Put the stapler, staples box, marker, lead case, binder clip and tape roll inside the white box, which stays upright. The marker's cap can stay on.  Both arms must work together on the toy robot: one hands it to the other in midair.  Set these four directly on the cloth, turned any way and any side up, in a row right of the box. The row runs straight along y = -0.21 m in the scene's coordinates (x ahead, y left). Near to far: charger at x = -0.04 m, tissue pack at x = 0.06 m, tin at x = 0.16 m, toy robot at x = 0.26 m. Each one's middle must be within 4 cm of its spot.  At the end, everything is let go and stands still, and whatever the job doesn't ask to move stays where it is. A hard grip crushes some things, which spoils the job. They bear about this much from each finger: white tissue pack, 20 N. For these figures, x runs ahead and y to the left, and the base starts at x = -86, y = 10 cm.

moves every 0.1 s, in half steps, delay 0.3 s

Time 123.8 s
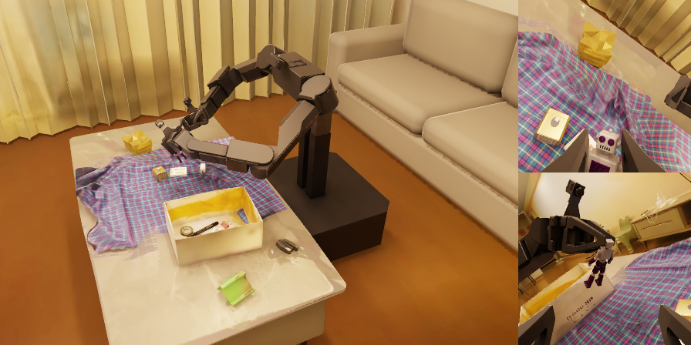C534 R425746703467482407417553519076e458735820 L410740669451537579561451562024e506725608

R507470437478500490500 L541462541543500498500
R489474457488502497500 L525478527529500498500
R483476470494502499500 L522492523516502499500
R487488485 L509500515510500498500
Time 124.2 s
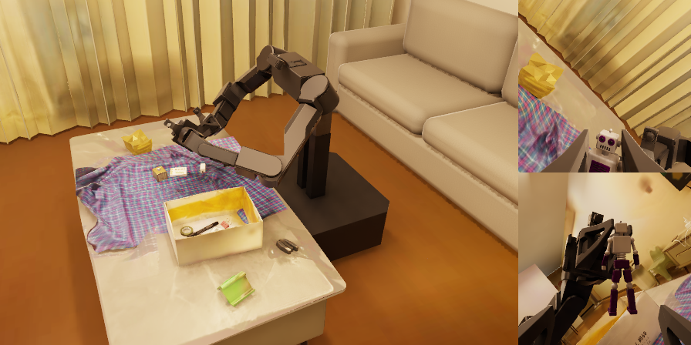C534 R436742692463458417426567499076e460751809 L417728677448504585557427538024e513736608

R493490492 L508504512
R494494493 L505510509
R494494493 L503510508
R496494494 L504508511
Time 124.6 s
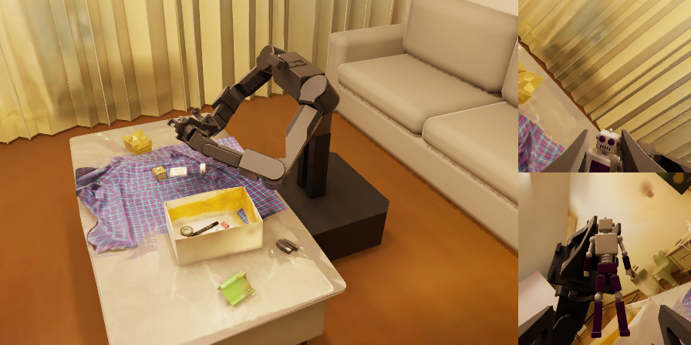C534 R434739688462456419426568498076e459754804 L420724679447495585556423530024e516739608

R499496497 L503508508
L504508506
L500504504
L500502504
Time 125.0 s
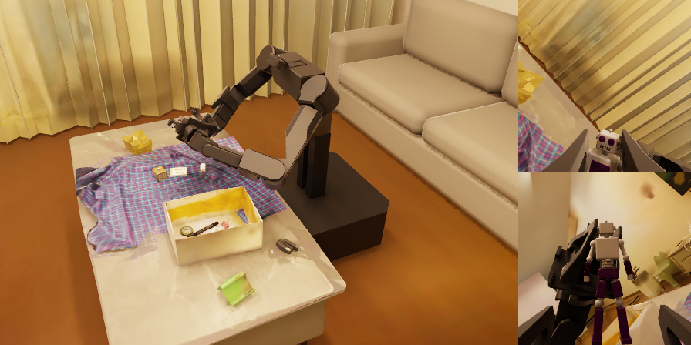C534 R434738687462455419426568497076e459754803 L420725680447494585556423530024e516740608

L500502504
L500502504
L500502504
hold
hold
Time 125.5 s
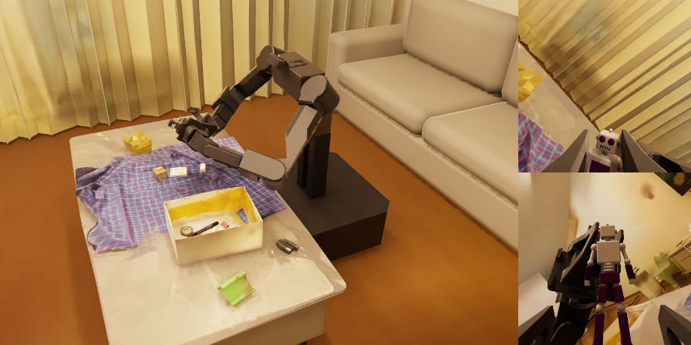C534 R434738687462455419426568497076e459754803 L421725680447494585556422530024e516740609

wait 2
R493496490
R489492480
R481482465
R475480458
R478484466
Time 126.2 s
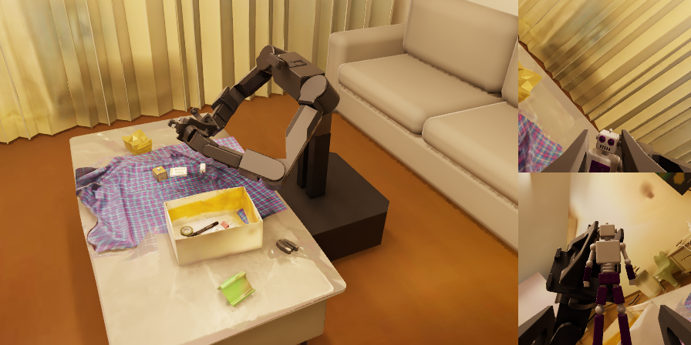C534 R433737685462455419426568497076e458754801 L421725680447494585556422529024e516740609

R483492479
R490506493502502501492
R494508499502502501492
R497506501502500501485
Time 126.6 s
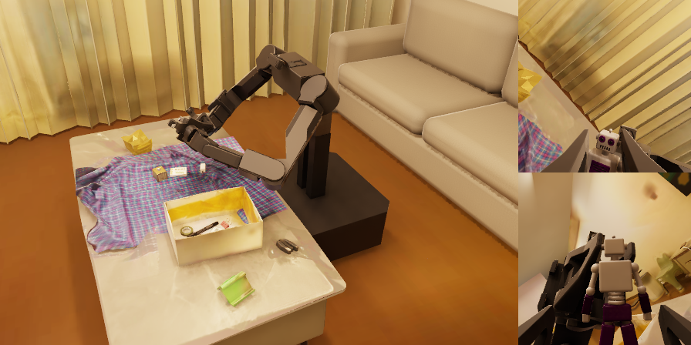C534 R430733678463454419426567496076e455754795 L421725680447494585556422529024e516740609

R497506501502500501485
R497506501500502500490
R497506501
hold
